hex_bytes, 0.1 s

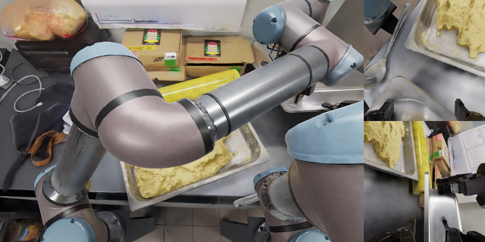R 438 544 292, -53 44 73, -2 -87 50, 40. L 331 558 360, 11 94 -33, -62 33 71, 88. Camera 769, -2 90 44, 100 3 0

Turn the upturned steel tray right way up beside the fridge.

8008008158008008008A87F9802804800800800000
